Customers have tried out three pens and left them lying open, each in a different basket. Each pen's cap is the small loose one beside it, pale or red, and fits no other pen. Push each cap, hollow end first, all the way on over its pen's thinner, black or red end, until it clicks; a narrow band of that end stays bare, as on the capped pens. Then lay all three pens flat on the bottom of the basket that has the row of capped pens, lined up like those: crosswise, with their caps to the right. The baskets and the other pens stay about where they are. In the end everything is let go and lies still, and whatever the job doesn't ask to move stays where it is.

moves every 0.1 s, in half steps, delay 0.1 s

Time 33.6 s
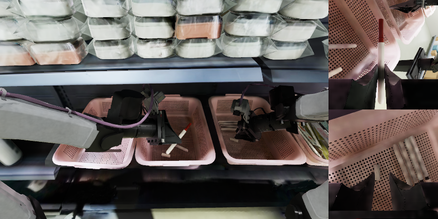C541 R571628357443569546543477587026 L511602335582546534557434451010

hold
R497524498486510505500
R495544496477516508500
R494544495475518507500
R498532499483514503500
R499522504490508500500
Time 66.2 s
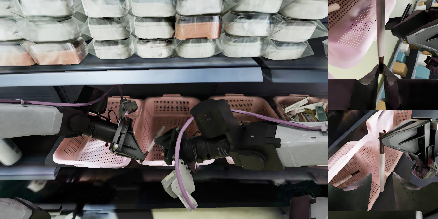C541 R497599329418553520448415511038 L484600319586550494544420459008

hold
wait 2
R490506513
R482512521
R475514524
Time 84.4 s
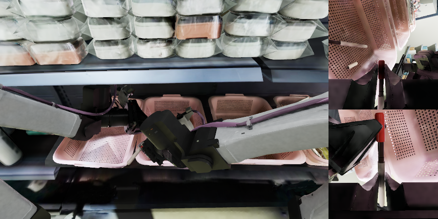C541 R477604331459558570557577470011 L493598347588536532545415471011

R504498505
R504498505
R502498504
R502496504
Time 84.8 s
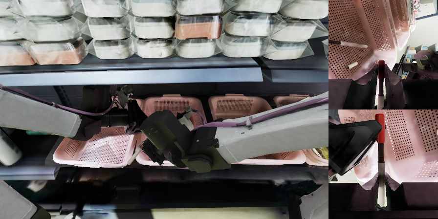C541 R477604331459558571558576471011 L493598347588536532545415471011

R503496502
R502496501
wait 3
R505496506500498503490 L496502495
R509496512 L494500491
R514496515500494503490 L491502486
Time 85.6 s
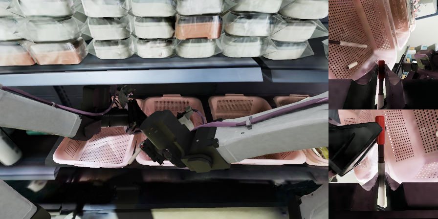C541 R478604332459557571558576471011 L492598348587536533546416471011

R518496516499494504490 L491504476
R539494534506508499490 L494514451490512497490
R561494552511524496490 L497528426481522496490
R569496561513532492490 L501534421478526496490
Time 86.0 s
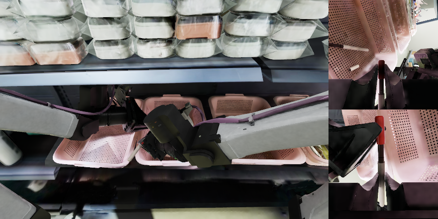C541 R477603332455557569558577474011 L491597349586535537547417471011

R589488585519546491490 L503538405471532496490
R601480599524556491490 L504540396466536495490
R601476599526556492490 L503540395466536495490
R601478599526556492490 L503538398468536493490
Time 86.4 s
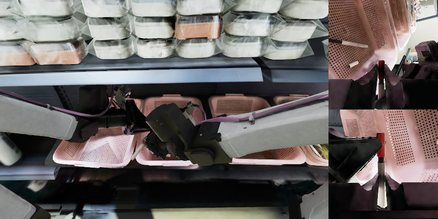C541 R479603335458557571559576473011 L491598347587536535546416471011

R599478595526554492490 L503538398468536493490
R578484573519542494490 L503530418474528495490
R563488556515534496490 L503524432478522496490
R551490542511526498490 L503520445484518495490
R551490542511526498490 L503520445484518495490
R541494533508520499490 L503520452484516498490
R532496524506516499490 L501518461487514498490
R527498517504512501490 L502514467490512497490
R523498512503510502490 L501514471490510497490
R518500509500508503490 L502512474491508498490
R515502503500506503490 L501510478492508497490
R510502500499504504490 L501510481494506498490
R508504496498500503490 L501508486494504498490
R504504491 L501508488496504499490
R504504491 L501508488
R504504491 L501508488
R504504491 L501508488
R504504491 L501508488
R504504491 L501508488
R505504494 L501508488
R504506495 L500508490
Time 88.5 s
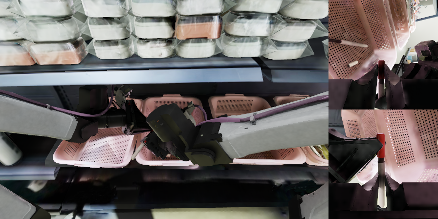C541 R479603334457556571557577473010 L491597346587535534545416471011

R504506495 L500508493
R502506497 L499508494
R504504498 L501506496
R503504500 L500506497
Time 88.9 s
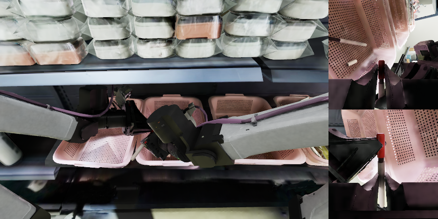C541 R479603333457557570557578472010 L491598346587535533545415472011

R503504500 L500504497
R502504501 L500504497
R503502502
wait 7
R502500501500500500490 L500500500500500500515
R500496503 L500500503500498500515
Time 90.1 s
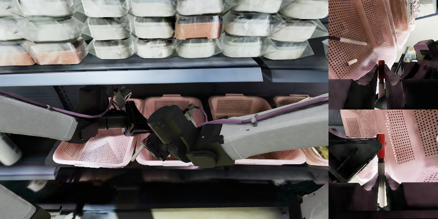C541 R479604333457557570557577472010 L491598345588536533545415472013

R500496503 L494494505500498500513
R490492493 L487484515
R486492489498494506490 L474474525
R484492488498494506490 L462460534501494498500
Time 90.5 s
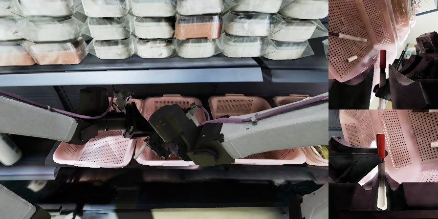C541 R481604335460557572558576471010 L490600343588538529545415473026

R513490500498504506490 L469454539518494499500
R543488512500516507490 L478456543533492502500
R562486521498522509490 L487460538541492505500
R568486523499526512490 L496468532542496506500
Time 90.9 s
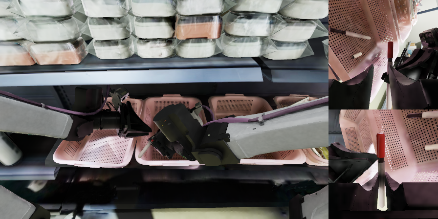C541 R488603338464557574556577468010 L487599345588537529545417467026

R570490519499528512490 L501478526542498511500
R567494517497528510490 L505490521537498515500
R569496518499528512490 L511496516537500517500
R570496519499528514490 L517500510535504521500
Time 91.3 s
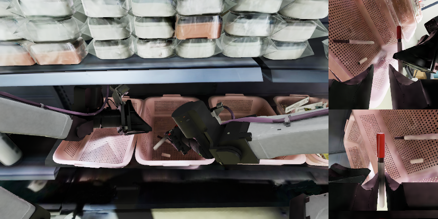C541 R501602342475555579548578460010 L487600345588536531547427451026

R570498517499528512490 L517502510532504521500
R569496518500528513490 L519498514534504518500
R569496518500528513490 L523492519538504516500
R569496518500526510490 L523490519535504516500
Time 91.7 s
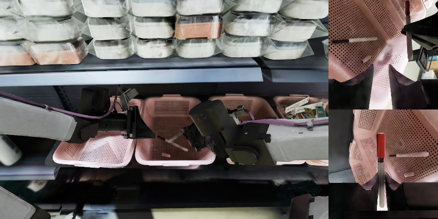C541 R515602347487554583538580454010 L491604341587540528548439437026

R568496516502526511490 L522490524538502516500
R569496514502526511490 L521486528539502514500
R568500513502526511490 L521482533539500511500
R569502511502528511490 L519482534539500514500
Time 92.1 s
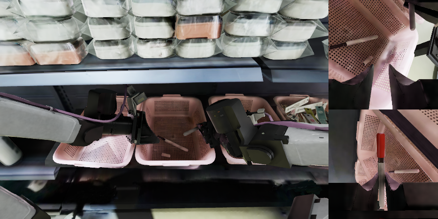C541 R529601351500552586528582450010 L494606338586543526546453425026

R571506508502528511490 L518484536539500514500
R568508506502528511490 L517484537539500514500
R570510507500526513490 L515490533535502516500
R570514507500526513490 L515494531534504518500
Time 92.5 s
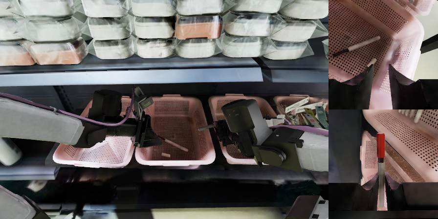C541 R544601353514550585516584448010 L496609338585545527543468416026

R568516506498524513490 L516492532533504517500
R562518506496520512490 L518490533534506518500
R563520509493518512490 L519488531535506516500
R556524509492514511490 L521486533535506516500
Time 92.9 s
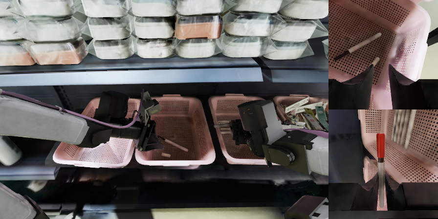C541 R560603355528551581504584446010 L497612337583549525537483409026

R552528511486510509490 L522484534539504514500
R549532514480506507490 L524480538540502513500
R544534518475504507490 L523476539540500510500
R531538525468498506490 L527476545543500512500
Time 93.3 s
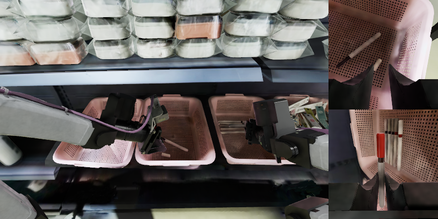C541 R574610356538560571496577437010 L499615336582552525529500404026

R521530538467496508490 L530476547549502514500
R504536545462492507490 L526494542543508522500
R490544544461490506490 L519510539536512529500
R476544542465490504490 L511518533523514529500
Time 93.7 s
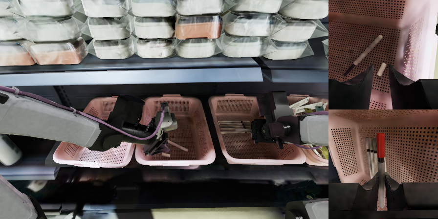C541 R580619359540575553494560420010 L502618337578557525518518403026

R473538537472492504490 L506516529517512527500
R472530534479492505490 L507506528515510521500
R475520531486494505490 L511494528513506512500
R475508527495494506490 L511492526510504510500
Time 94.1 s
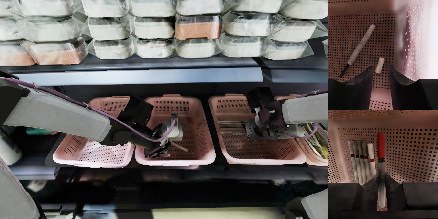C541 R580627360541582540495545411010 L501625337572567518505522403026

R475500524501494506490 L508492523507504510500
R476496522502494507490 L507492520506502509500
R476496522502494507490 L510490520505502506500
R476496522502494507490 L511490518505502506500
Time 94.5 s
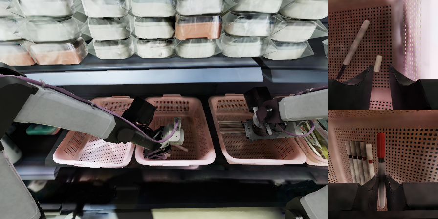C541 R580627361541582539495545411010 L499627336568572515498521402026

R476496522502494507490 L510494517502504507500
R477498518502494507490 L509492514502502507500
R483500510501496506490 L513488517
R491500506 L513482520
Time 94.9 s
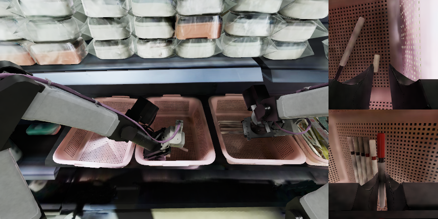C541 R578627363538583540497545411010 L499629336565575511493520402026

R496498505 L513482520504496498500
L513480520504494498500
L513480520503494500500
L510482517503494500500
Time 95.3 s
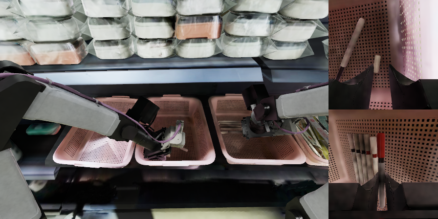C541 R577627363537583541497545411010 L500628337566574511493521403026

L506490512503494500500
L500498507
L499500504
L499500504
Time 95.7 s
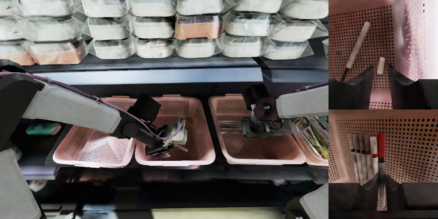C541 R577626363537583541497545411010 L500627338566574513495522403026

hold
hold
hold
R502500514506502499490 L502510504497502500500
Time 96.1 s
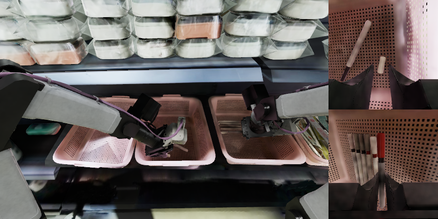C541 R577626363537583541497545411010 L500627338565575514495522403026

R503500527510502500490 L502524507495502504500
R502516521506500499490 L502530507493502502500
R503534510498500499490 L500530503493502502500
R504536498 L500516500
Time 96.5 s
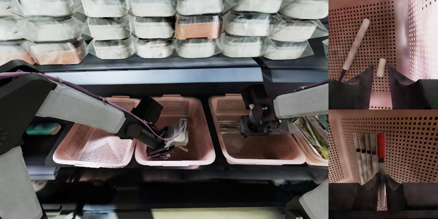C541 R577628367537582544496549413010 L501630339564576512495519402026

R505532494494500498490 L498512499
R504520491 L495512496
R506516489 L495512496
R506510489497502498514 L496512495
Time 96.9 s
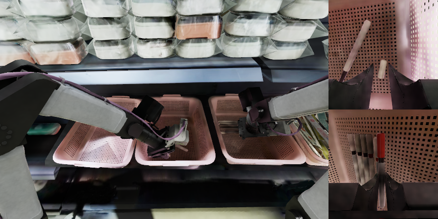C541 R577631368537582543496548412010 L501630339564576512495520402026

R506510489497502498507 L496512495
R506510489497502498505 L495512496
R506510489 L494512495
R506508489 L494512495
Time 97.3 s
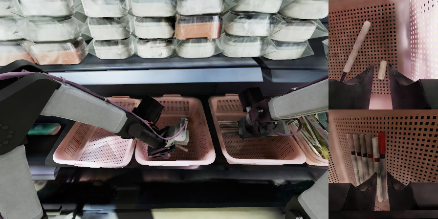C541 R577631368537582543496547412017 L502630339565575511494519402026

R506508489 L494512495
R503508490 L494512495
R502508491 L494510495
R502504494 L494510495
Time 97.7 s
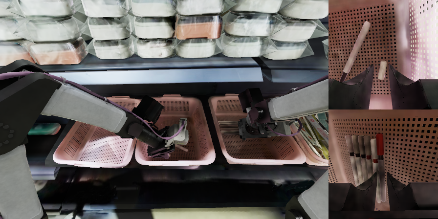C541 R577632367538582542496547412018 L502630339565575510494519402026

R498494493 L494510495499500502474
R493484490 L494510495498500503474
R496466495504498501500 L492510497500498503488
R500450503509498502500 L491508498499498504488
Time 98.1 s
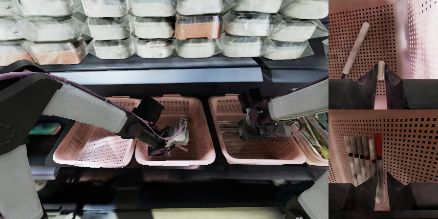C541 R577632366539583541496546411017 L502631339566575509493518402012

R501452508510498503500 L491508498499498504488
R494460505511494498500 L491496498503498502490
R486468505511490496500 L491488498
R485472504510488493500 L492480497504498501490
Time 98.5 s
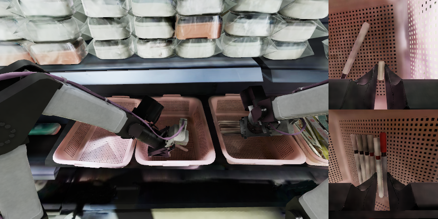C541 R577627366539581544497549413017 L502631339566575510493518402012

R485474504510486493500 L492474497507498500490
R488474503509488492500 L492468497508498499490
R489474502509488492500 L494464498508498499490
R488474503509488492500 L497458500510498497490
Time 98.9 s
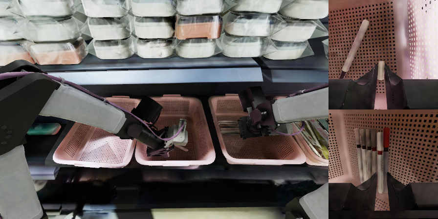C541 R575626366539578549503552415017 L501631338564576511494519402012

R488476503510490493500 L500452503511498496490
R490478503508492493500 L505452504509500494490
R495480504506494495500 L508452503509500492490
R498480503505496496500 L512452504509502492490
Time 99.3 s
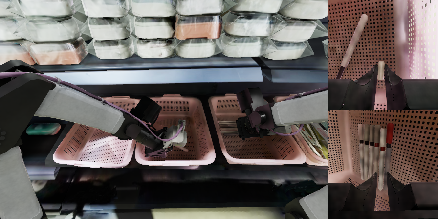C541 R573625366540576552507554416017 L499631338562577512495520402012

R498480503506496499500 L512452504509502492490
R496482505506496499500 L514452505510502490490
R496482505506496499500 L514452505510502490490
R496486505 L514458505507502490490
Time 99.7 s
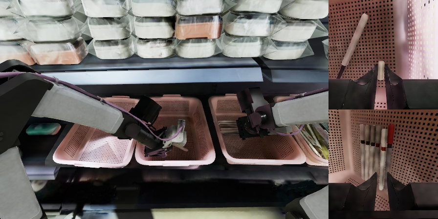C541 R573624366540575553507555417017 L499628339563576513495521402012

R496492502 L510472503505502494490
R497496500 L507488500
L506492499
L506494499
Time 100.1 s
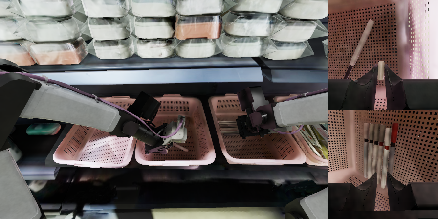C541 R573623366539574554509556417017 L500625338565574514495523403012

L504494501
L504494501
L504494501
L504496501
L504496501
L504496501
L503496502
L503496502
L503496502
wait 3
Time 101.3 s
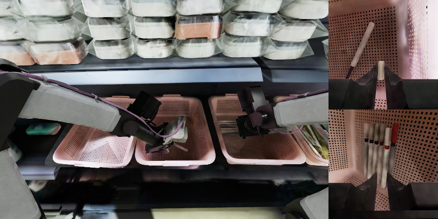C541 R573623366539574554509556417017 L501625339566574515495524403012

hold
R483484500507488490500 L502490501502494494490
R466466499514478481500 L505480504504490488490
R456452500519470471504 L505474504506488482490
R460446497521470465500 L495484494502486484490
R462446494519470461506 L488494486498484486490
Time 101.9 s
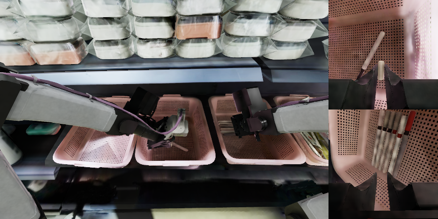C541 R564616366536563569526564428020 L504618341573565522501531405012

R462446491517470460500 L487496488495482486490
R456446495517468460500 L486492489493482485490
R452450494517466460500 L483494490491482486490
R443462493513464462500 L476500489487482488490
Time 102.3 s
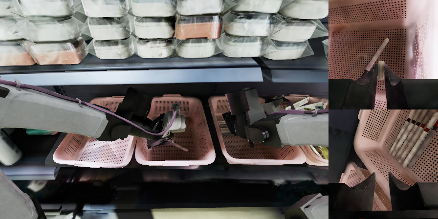C541 R554605365531546583548568445024 L504613340578557527510531406012

R434474491509462464500 L471506489481482489490
R456490492501474471500 L476512489482486494490
R450500493500472473500 L473518493478488496490
R438502494502466474500 L469522495477488498490
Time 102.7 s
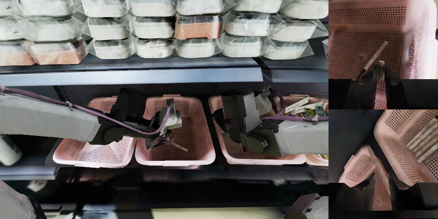C541 R544601364521537591565564459024 L504610339580553528517525405012

R446508492498470479500 L470524493478490499490
R443528490492466474500 L471526489476490499490
R430532491493460472500 L470530487473490500490
R420536491491452468500 L468528486470486497490
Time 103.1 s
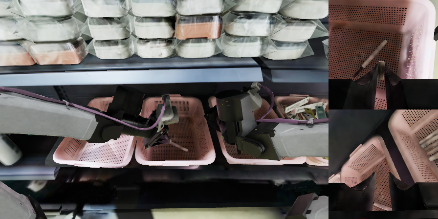C541 R534600362509533594576559473024 L502610339580554526521516404012

R423540490487450463500 L471524486471486496490
R430536493487452463500 L472518484472486491490
R431526496489452464500 L473514485473484490490
R436514502492452464500 L473510485473484490490
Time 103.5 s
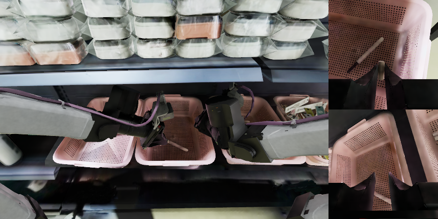C541 R526608359495539592590543487024 L500610337581553525526505404012

R440514503492450464500 L476506489474484488490
R448518499491450461500 L474506491473484490490
R451520499493450462500 L472510491470484490490
R451522496495450464500 L471512489469486492490
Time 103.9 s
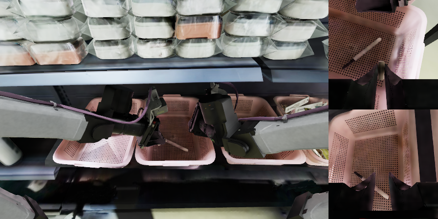C541 R521611357483545588597525506024 L498606337583549525532493406012

R450526493495448464500 L470514487468486493490
R451532489495448464500 L472512487468488493490
R448532486495448466500 L472514484468488493490
R445534487495446466500 L472514484469486492490
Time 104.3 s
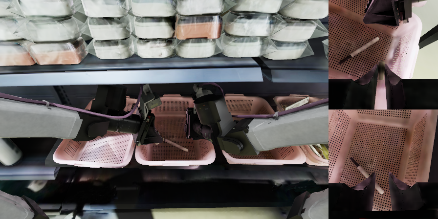C541 R518617354473552581596507527024 L496604337585548524536480409011

R446536490494446468500 L473512483469486492490
R445536494494448468500 L471512481470484490490
R447534498493448470500 L471510481473484490490
R456520500494460478500 L475514484478488493490
